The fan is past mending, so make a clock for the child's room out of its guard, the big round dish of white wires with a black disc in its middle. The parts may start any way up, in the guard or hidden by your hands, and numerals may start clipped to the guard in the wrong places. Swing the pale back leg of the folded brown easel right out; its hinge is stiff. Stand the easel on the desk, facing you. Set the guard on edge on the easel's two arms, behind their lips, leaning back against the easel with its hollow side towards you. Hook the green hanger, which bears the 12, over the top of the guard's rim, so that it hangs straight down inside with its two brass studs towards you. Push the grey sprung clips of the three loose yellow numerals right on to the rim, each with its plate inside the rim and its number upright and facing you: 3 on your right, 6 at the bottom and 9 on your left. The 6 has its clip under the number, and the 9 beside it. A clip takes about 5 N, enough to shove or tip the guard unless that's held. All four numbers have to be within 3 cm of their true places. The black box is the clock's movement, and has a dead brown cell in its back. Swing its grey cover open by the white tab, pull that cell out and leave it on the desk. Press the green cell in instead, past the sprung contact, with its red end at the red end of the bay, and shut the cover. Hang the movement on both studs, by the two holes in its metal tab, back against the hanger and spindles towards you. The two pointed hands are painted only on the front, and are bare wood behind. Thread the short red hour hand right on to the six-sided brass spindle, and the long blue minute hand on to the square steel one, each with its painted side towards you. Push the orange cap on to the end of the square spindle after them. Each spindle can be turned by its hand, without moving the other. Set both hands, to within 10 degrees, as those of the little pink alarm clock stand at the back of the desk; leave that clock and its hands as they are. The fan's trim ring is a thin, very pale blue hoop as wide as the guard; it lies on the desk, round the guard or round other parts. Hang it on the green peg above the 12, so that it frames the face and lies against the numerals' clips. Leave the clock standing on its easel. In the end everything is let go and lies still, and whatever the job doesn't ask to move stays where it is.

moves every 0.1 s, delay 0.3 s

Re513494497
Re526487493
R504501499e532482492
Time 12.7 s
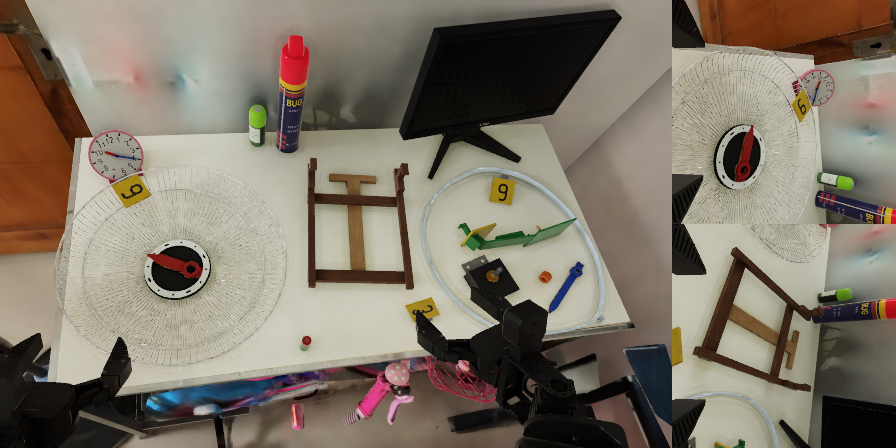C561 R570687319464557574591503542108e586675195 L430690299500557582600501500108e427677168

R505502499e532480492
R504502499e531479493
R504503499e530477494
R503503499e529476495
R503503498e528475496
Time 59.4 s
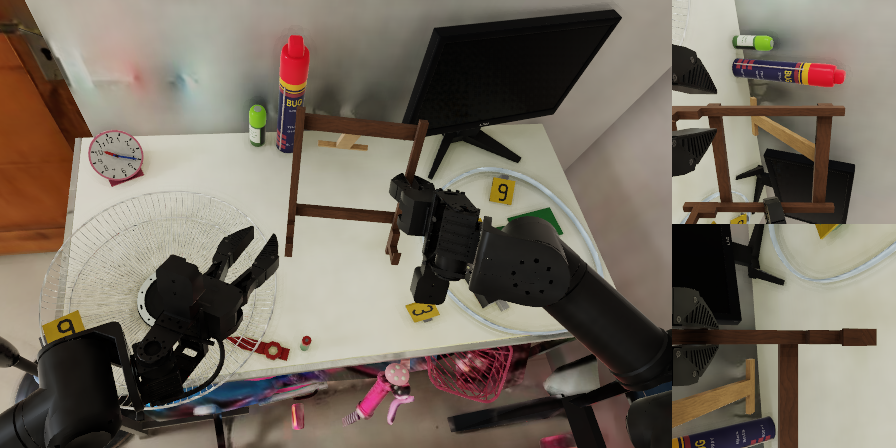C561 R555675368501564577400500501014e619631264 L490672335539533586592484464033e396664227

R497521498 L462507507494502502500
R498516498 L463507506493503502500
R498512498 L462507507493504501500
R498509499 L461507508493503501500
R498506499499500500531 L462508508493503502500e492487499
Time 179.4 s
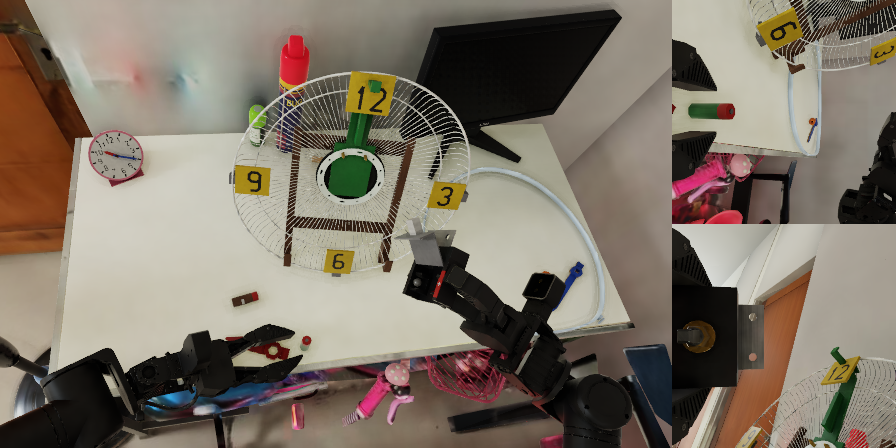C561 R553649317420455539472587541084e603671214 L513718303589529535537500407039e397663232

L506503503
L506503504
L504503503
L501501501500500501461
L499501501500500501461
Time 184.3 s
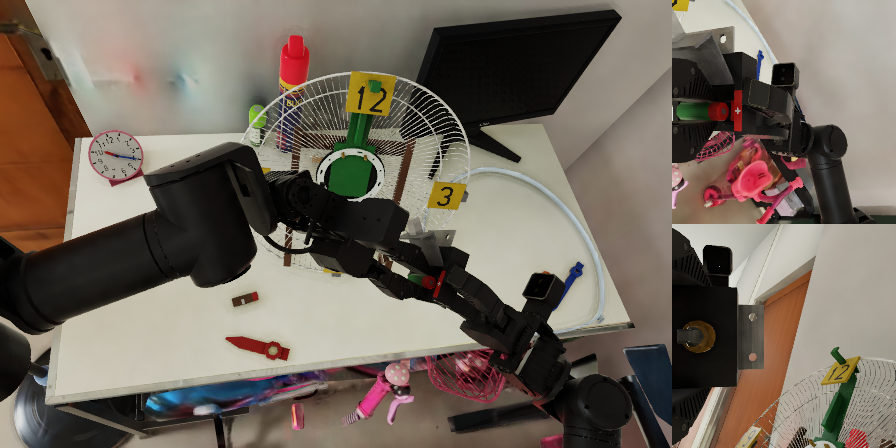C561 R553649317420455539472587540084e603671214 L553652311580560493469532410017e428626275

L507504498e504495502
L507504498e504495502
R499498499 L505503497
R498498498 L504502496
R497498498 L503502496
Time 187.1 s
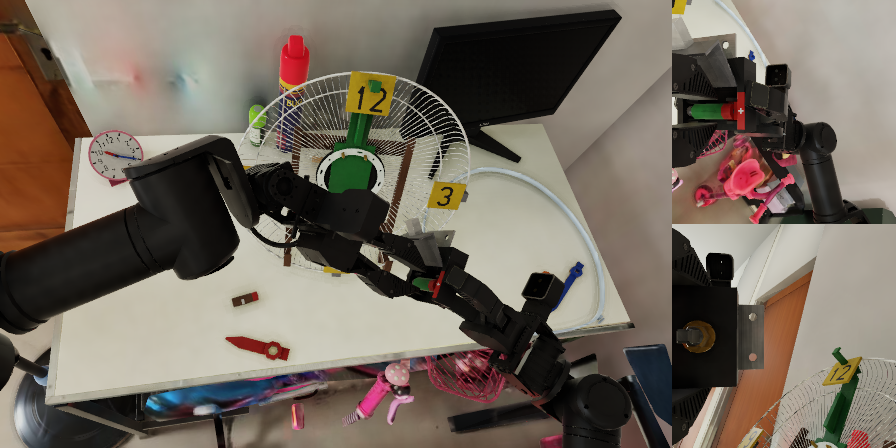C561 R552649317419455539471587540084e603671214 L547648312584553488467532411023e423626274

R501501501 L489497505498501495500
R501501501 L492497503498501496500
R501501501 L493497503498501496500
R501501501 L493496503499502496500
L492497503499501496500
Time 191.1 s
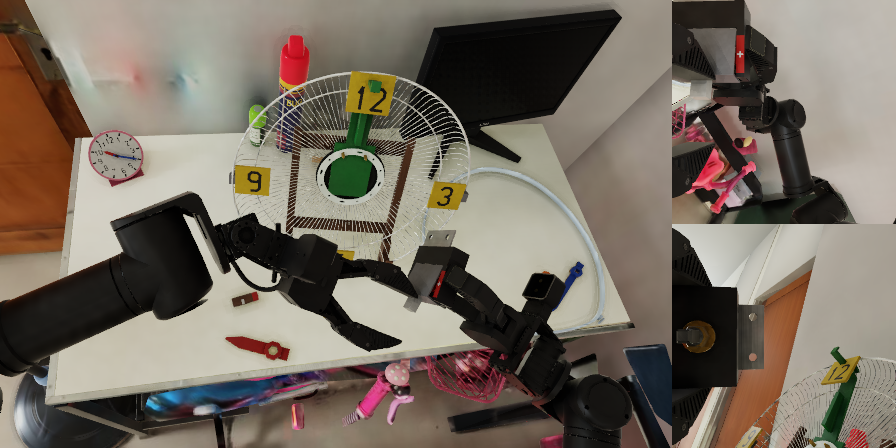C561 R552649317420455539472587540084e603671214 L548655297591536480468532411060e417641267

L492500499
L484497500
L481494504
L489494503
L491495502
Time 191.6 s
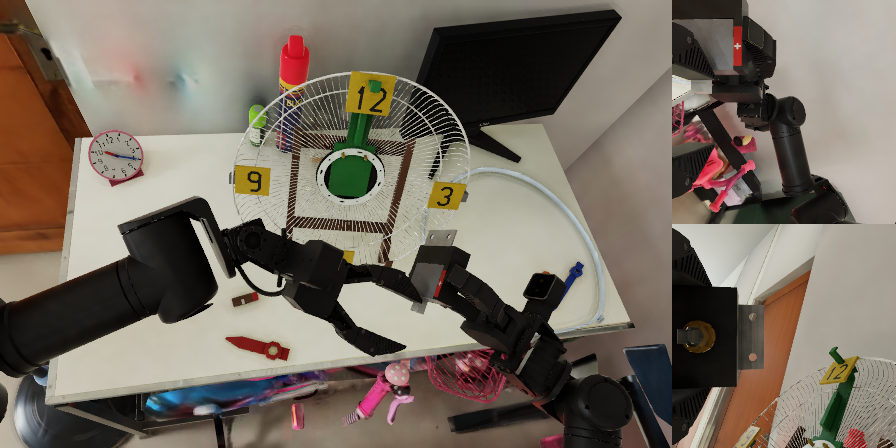C561 R553649317420455540472587541084e603671214 L546655297591536479468531411060e417641267

L490495501
L490495503
L492496502
L493496502
L493496502
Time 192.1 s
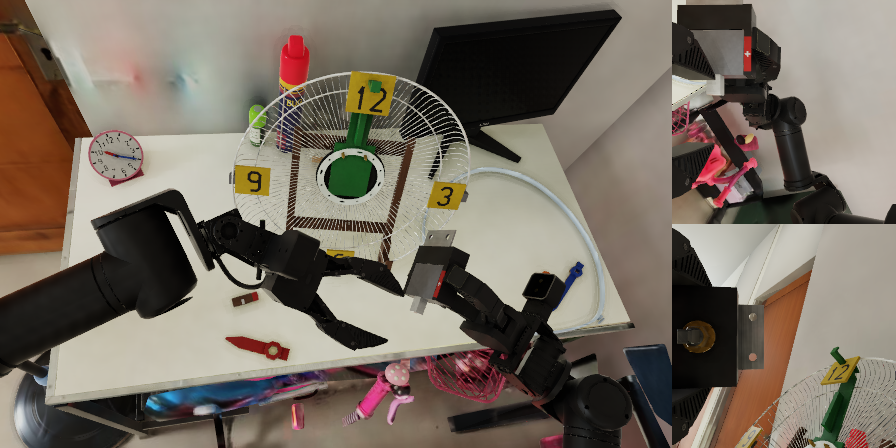C561 R552649317420455539472587540084e603671214 L540653298591536480468531411060e413640265

L493496501
L494497501
L496498501
L498498501
L499499500
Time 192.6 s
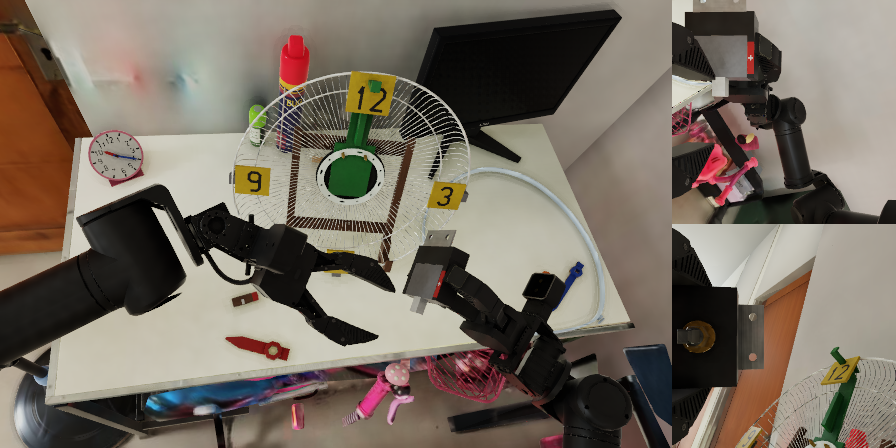C561 R552649317420455539472587540084e603671214 L537652299591536480468531411060e411639265

hold
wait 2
R497503506501504494490 L487500508498493500485
R494506511502508489490 L474502515495487499485
R496504509502507491490 L475503513496489499488
R496505509501507491490 L477503511496490500495
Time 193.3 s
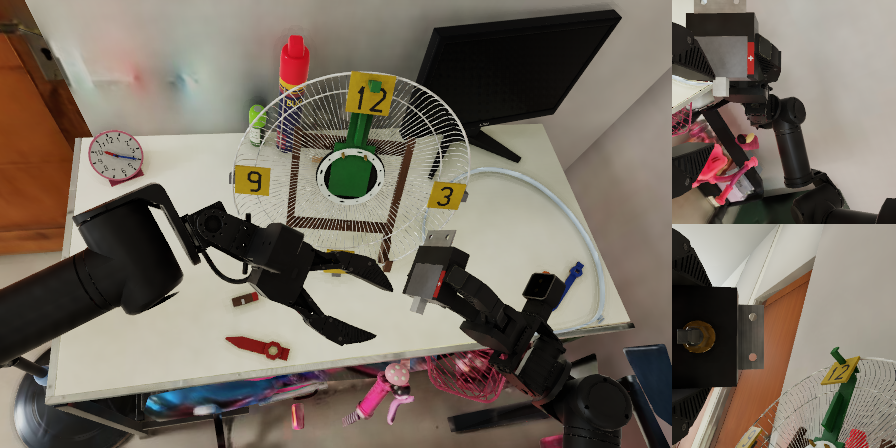C561 R552649318419458541475588541084e602672213 L535651300592536483471530409057e408639263

R495507513501509488490 L473502514495488499500
R496505509502507490490 L476503513496490499500
R496504509502507491490 L477504511496490499500
R496507512502509488490 L472503514495487499500
R496504509502507491490 L475504512496489500500
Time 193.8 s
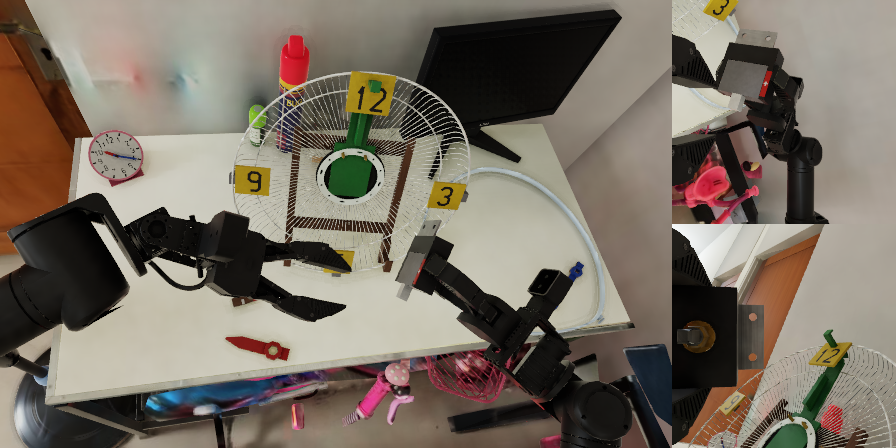C561 R549652323418472550497589546084e599673210 L522653308594534500491523403045e397639254

R496504509502507491490 L477503511496490500500e488505482
R495507513502509488490 L473503514495487499500e487505480
R495504509502507491490 L476503513496489499500
R495503509502507491490 L476503511496490499500
R495507512502509488490 L472503514495487499500
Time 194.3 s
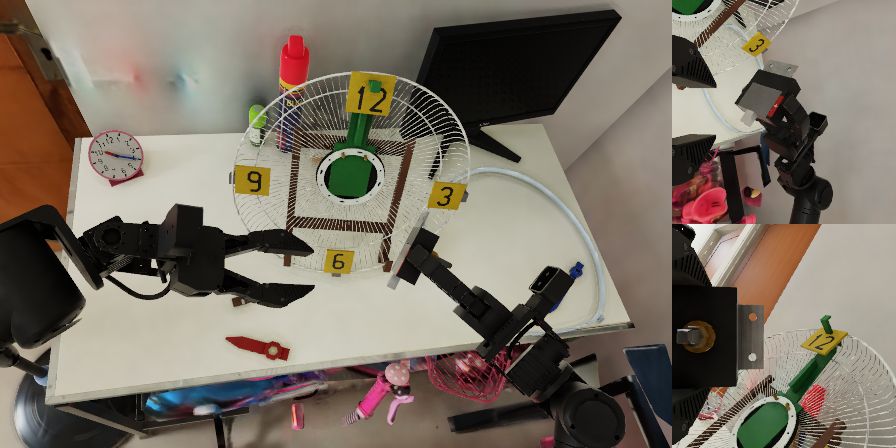C561 R546655329422486561522586547084e596674208 L509654316593533518513515402045e389639246

R494503508502507491490e502498495 L475504512496489500500
R494503509502506491490e504497496 L477503511496490500500
R494509511501508488490 L472504515495487499500
R494505509501506491490 L476504513496489500500
R493501509502506491490 L477504511496490500500
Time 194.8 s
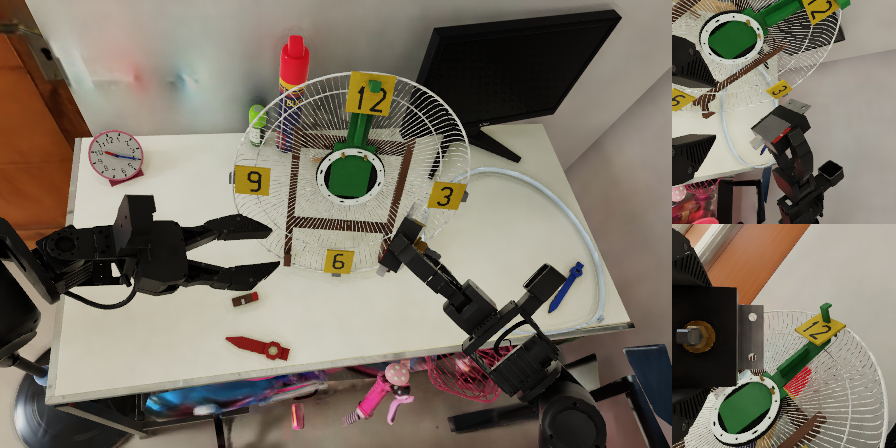C561 R544658334429498571542578545084e593676207 L496655323588533533532508406045e383638238

R495504513503509488490e501500500 L472503514496488499500
R494501509503507492490e504498499 L475504512496489499500
R492505508502507490490 L490502504498496500500
R493509513502510486490 Le501505499
R489504514503510486490 Le502505499
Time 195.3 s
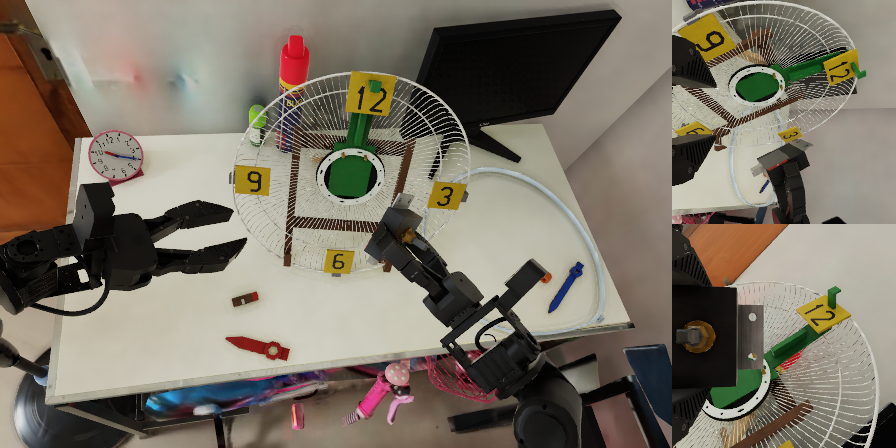C561 R541660339440507579561568541084e592676207 L483656330580535549552500415045e380636232

R489503514503510486490e498503514
R489503515503510486490e500502517
R488505514503509485490
R488504514503509485490
R488503515504510485490
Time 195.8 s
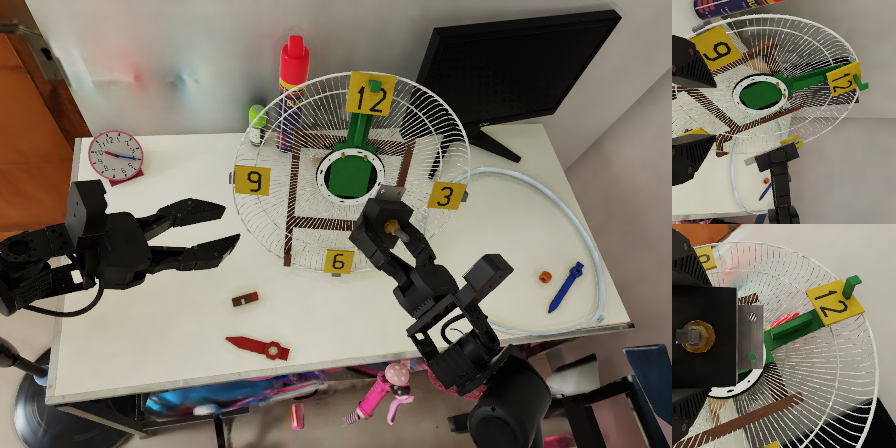C561 R538665347460519590584547527084e590678212 L482656330580536549552500414045e379637231

R489505515503510485490
R487506515503510486490e492503528
R489505515503510486490e492502529
R489505514503508487490
R492503510502505491490
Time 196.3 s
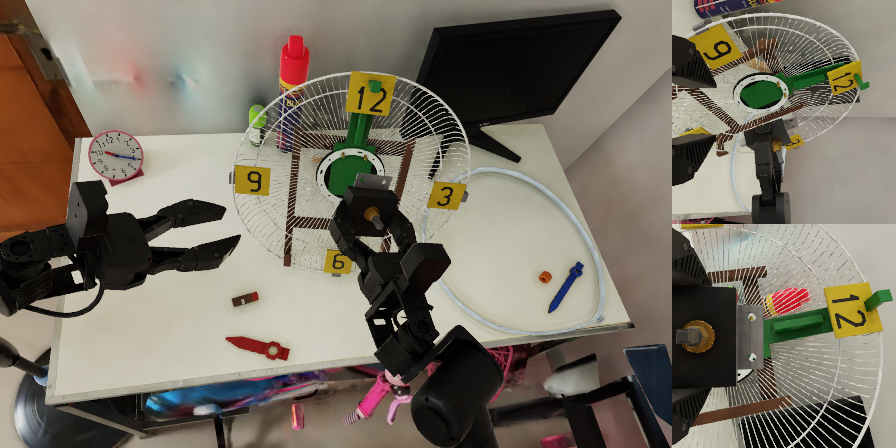C561 R534669354485523596597520511084e585680222 L483656330580536548552500414045e379637231

R495503508501503495490
R500502508501503497490
R501502508501503497490e501498512
R501501508501503497490e503497512
R500501508501502497490
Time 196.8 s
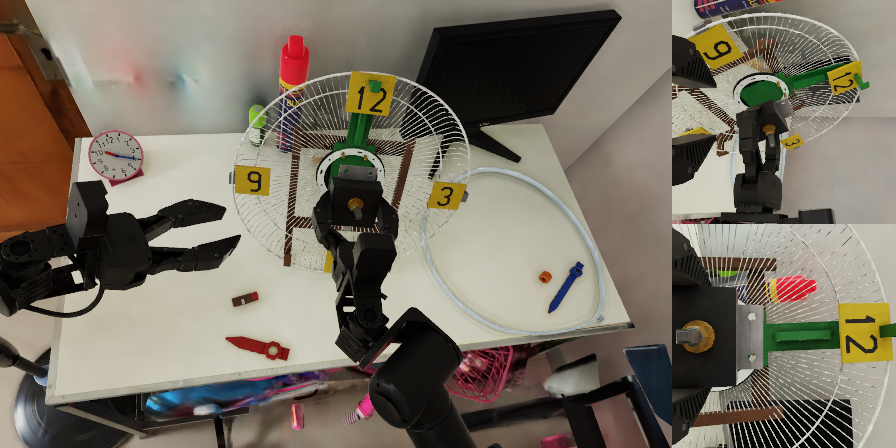C561 R530671359496522598600505503084e582681232 L483656330580536548552500414045e379637231

R500501507
R502501506501502498490
R502500504
R501499502
R502498501
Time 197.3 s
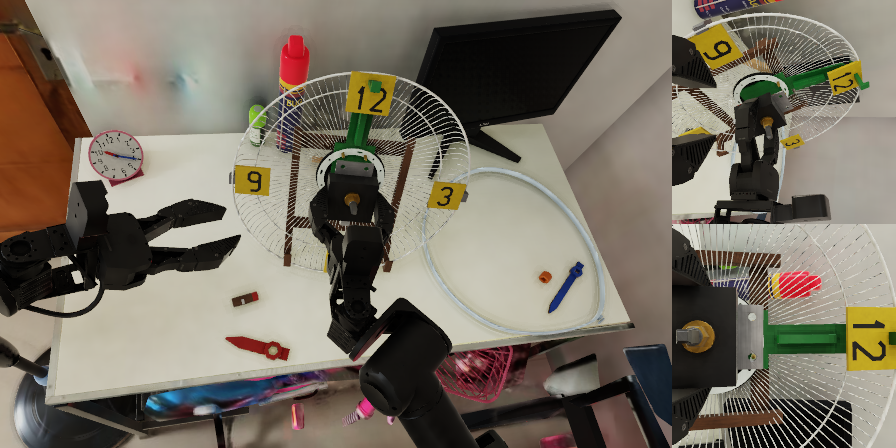C561 R530673362500521598600501500084e581680235 L483656330580536548552500414045e379637231

R503498501
R503498501
R503498501
R503498501
R502499501
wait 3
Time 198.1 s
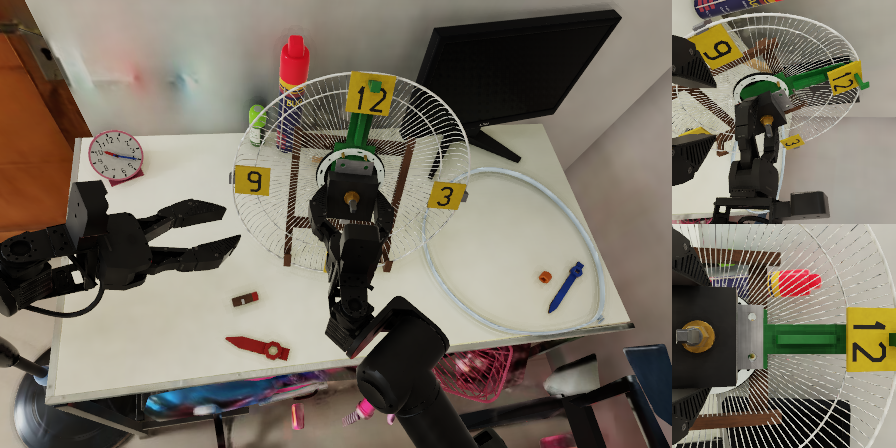C561 R530672363501521598600501499084e581680236 L483656330580536548552500414045e379637231

hold
R501503506
R502506511501499500490
R501505511
R502504508
R500502507
R500503507
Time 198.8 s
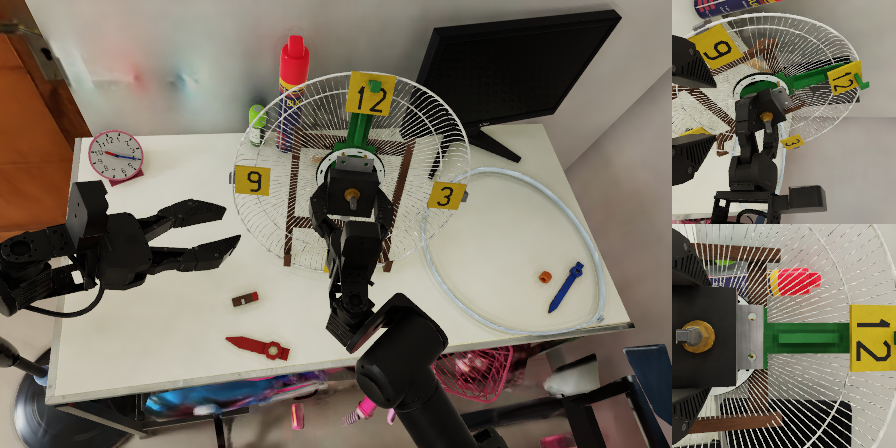C561 R530674366500520598600501500084e581680237 L483656330580536548552500414045e379637231

R499503507e504497508
R499503507e505497508
R500502504
R500502504
R500503505
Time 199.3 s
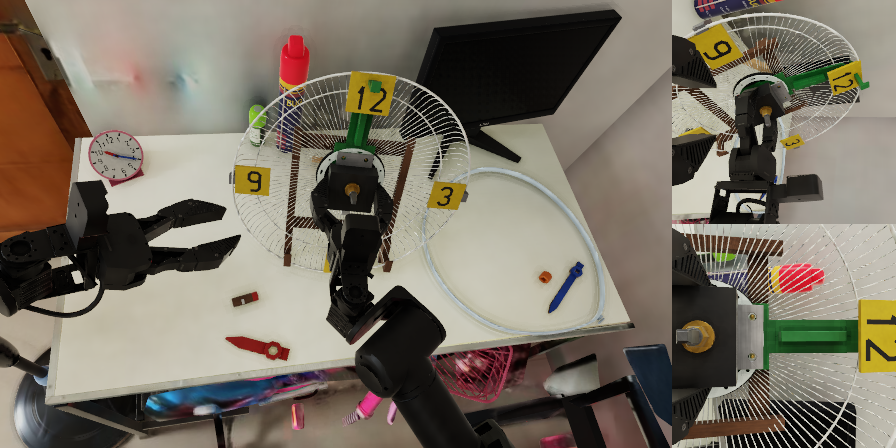C561 R531676369500520598600501500084e581679240 L483656330580536548552500414045e379637231

R499503506
R499503506
R499502504
hold
hold
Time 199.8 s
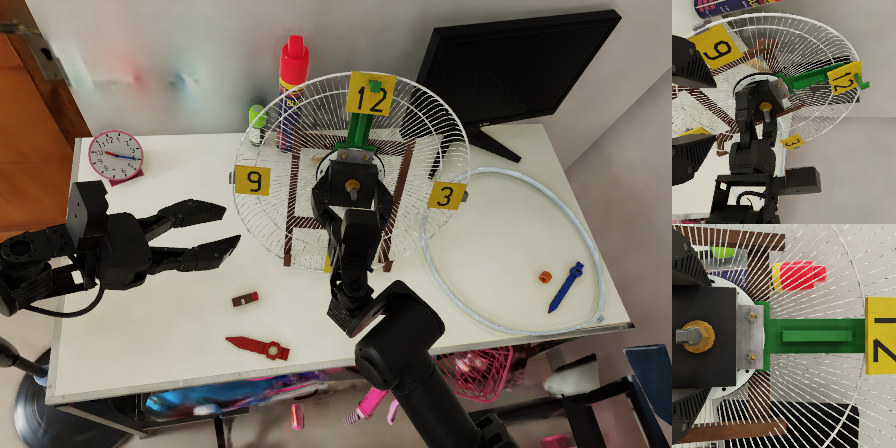C561 R531677372500520598600501500084e581679241 L483656330580536548552500414045e379637231

hold
hold
R500500500500500500520 L490489499
R500500500500500500520 L481478498
R499501500500500500519 L474469501
R499502499500500500510 L484479501
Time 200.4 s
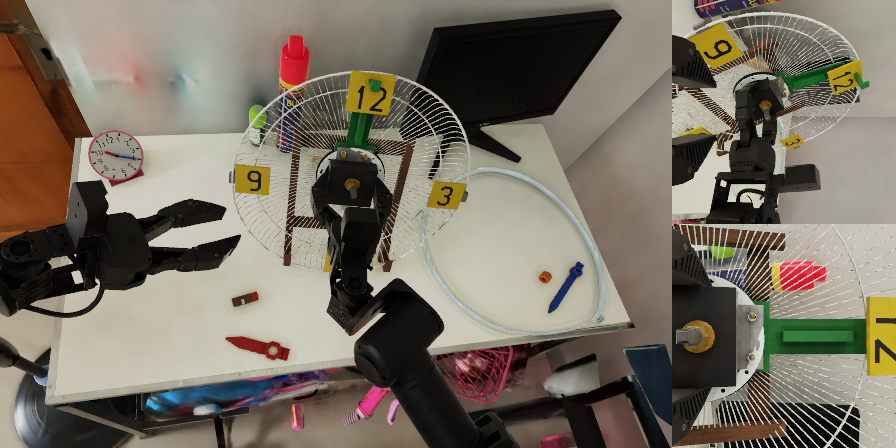C561 R531677372500520598600501500084e581679242 L482655329580536547551499414045e379636231

R499500484 L484480501
R500498470 L480477499
R499498462 L475470501
R499501473 L483480501
R498502473498498499460e514498487 L492491502
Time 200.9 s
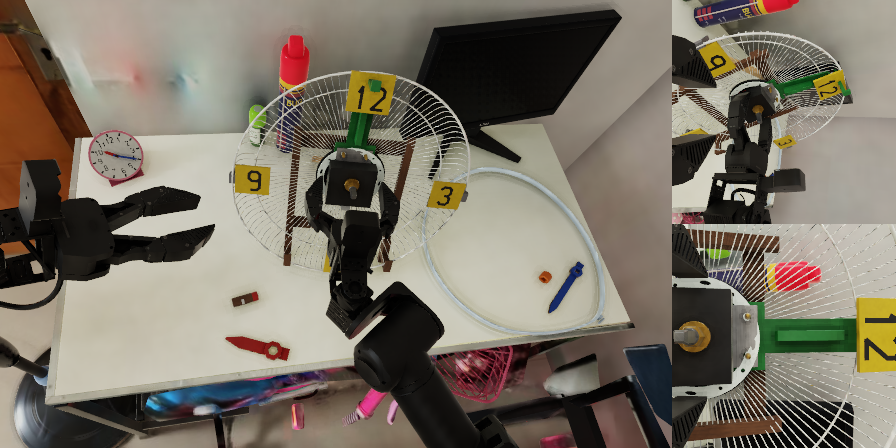C561 R531674367501518598600501499104e582679239 L472644329580536547551500414045e376631227

R499501467497498498460e518496485 L498498501
R497500461497498498460 L498498501
R497502473498498499469 L499498501
R493510478493493496484 L499499501
R491516478489488492492 L499499501
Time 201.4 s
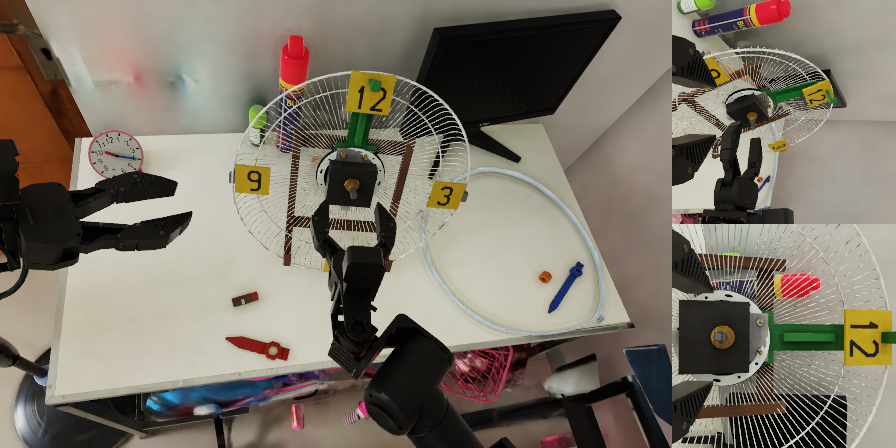C561 R530672352500520598600500500067e589678232 L468639329580536548551500414045e375628225

R491514478489487490500 L499499501
R492515479489487490500 L499499501
R490513481490486491500 L499499501
R492512482490487490500 L499499501
R492513482489487490500
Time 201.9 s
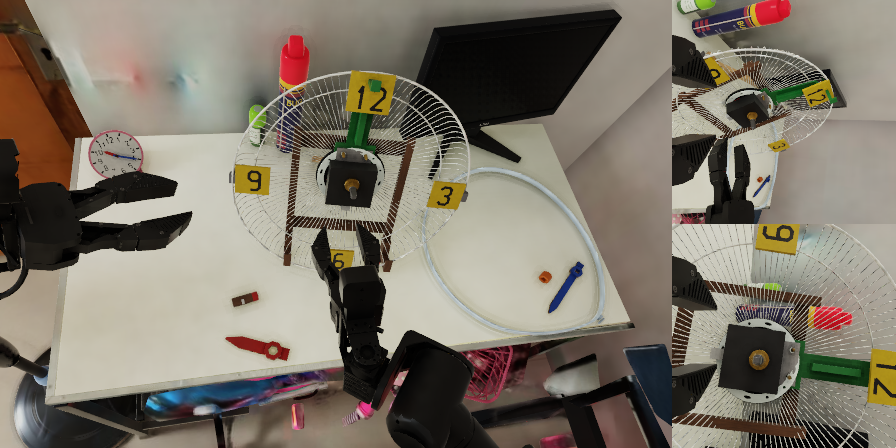C561 R525679341485537592597490520052e595675231 L468639329580536548551500414045e375628225

R491511482490487491500
R492511483490487491500
R491513482490487490500
R492512484490488490500e501488531
R490513483489487491500e503484534
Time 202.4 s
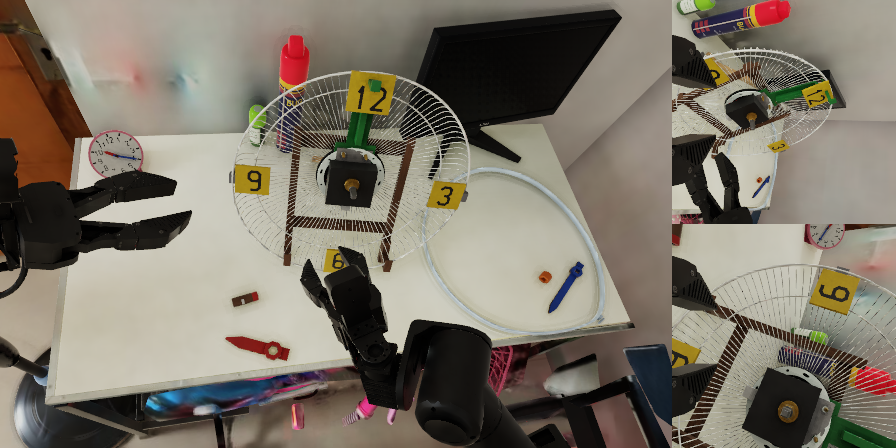C561 R519687331471558576586482547052e598672239 L468639329580536548552500414045e374627225

R493514485490486490500
R492514483490486490500
R491514483490487490500
R490514482489487491500e503472537
R490515482489486491500e506467538
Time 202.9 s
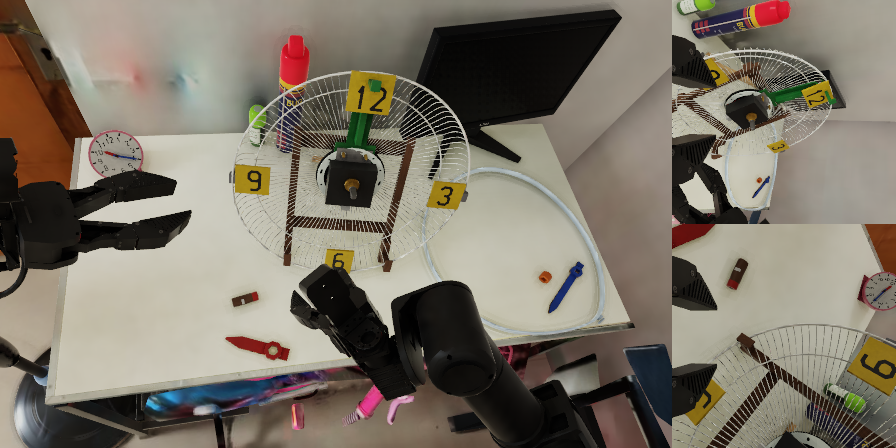C561 R515694321467576555569480569052e596666255 L468639329580536548552500414045e374627225

R495515484490487489500
R492515481489486489500
R492515482489486489500
R495509490494492494500e495478521
R497507492495493495500
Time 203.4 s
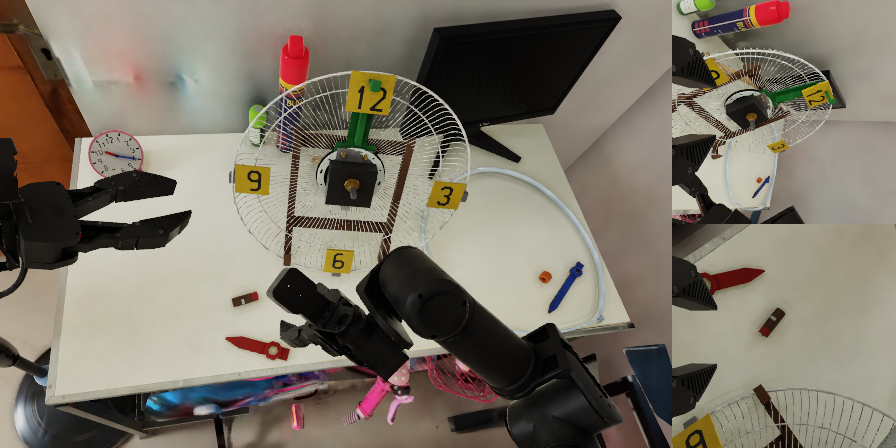C561 R509701311470590530548487587052e594655270 L468639329580536548552500414045e374627225

R498509489494491493500
R495510487493491494500
R498505493497495496500
R500505495498496496500
R498506492496495497500e495486510
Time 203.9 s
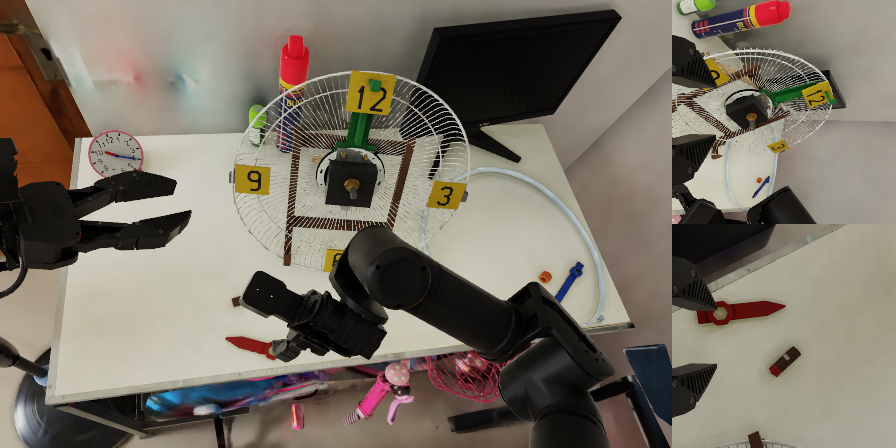C561 R505706305476596514533495594052e589647280 L468639329580536548552500414045e374627225

R498506493496495497500e495485510
R500504496498496496500
R500504495497496496500
R499505493496496497500
R500505494497497497500e496487507
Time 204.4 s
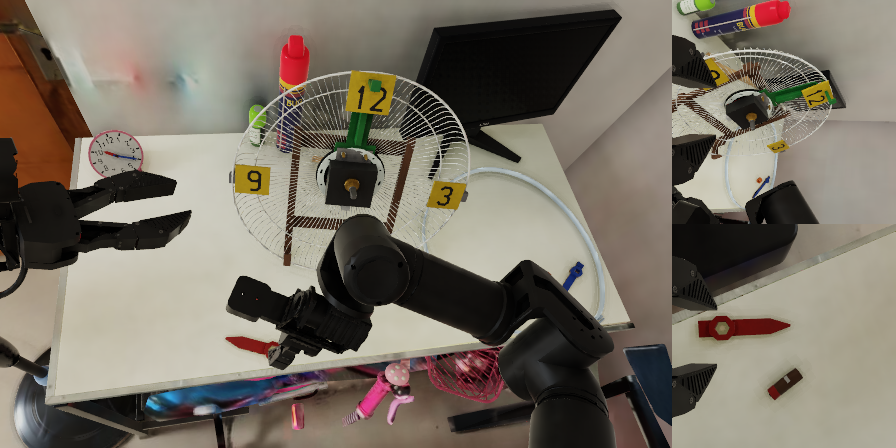C561 R504708303480598508526497596052e586640285 L468639329580536548552500414045e374627225

R501503496499498498500e499489505
R503501500
R503501499
R502502498
R502502498
